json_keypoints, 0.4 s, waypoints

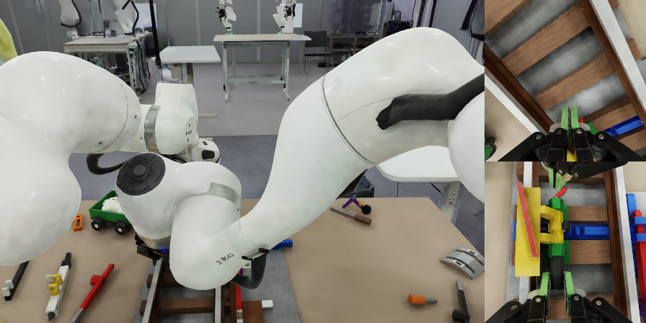R 490 114 43, 51 2 -86, 6 -100 1, 16. L 633 120 40, -1 0 -100, -45 -90 0, 0. Camera -108 -34 557, 90 1 -43, 1 -100 -1
{"right": {"points": [428.7, 111.1, 146.1, 489.1, 131.8, 42.9, 491.3, 95.9, 43.3]}, "left": {"points": [634.1, 119.1, 160.3, 628.6, 110.6, 40.4, 637.5, 128.5, 40.3]}}

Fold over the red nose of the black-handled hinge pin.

{"right": {"points": [431.3, 110.9, 145.9, 492.4, 123.8, 42.9, 493.7, 103.7, 43.1]}, "left": {"points": [627.7, 110.8, 160.1, 622.3, 102.1, 40.1, 631.3, 120.3, 40.1]}}
